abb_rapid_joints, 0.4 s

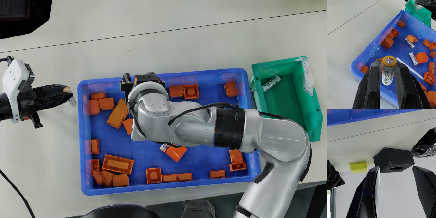R joints -102 -52 79 -19 -33 1 69, 343 -20 182, 68 16 -71, -2 98 20, 36. L joints -65 74 -60 18 -79 22 -59, 335 125 151, 27 -88 -39, -84 -41 35, 13. Camera 75 -42 932, 26 -2 -97, -9 -100 0
T_ROB_R: MoveAbsJ [-102.3,-51.6,78.6,-19.4,-32.8,0.5,69.2], vmax, fine, tool0;
T_ROB_R: g_MoveTo 35.8;
T_ROB_L: MoveAbsJ [-65.4,74.1,-60.1,18.0,-79.2,22.4,-58.6], vmax, fine, tool0;
T_ROB_L: g_MoveTo 13.3;

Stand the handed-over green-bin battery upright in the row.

T_ROB_R: MoveAbsJ [-99.6,-58.8,76.9,-14.3,-26.1,-0.7,68.0], vmax, fine, tool0;
T_ROB_R: g_MoveTo 36.5;
T_ROB_L: MoveAbsJ [-50.1,82.9,-58.2,14.9,-79.5,0.6,-57.1], vmax, fine, tool0;
T_ROB_L: g_MoveTo 0.0;
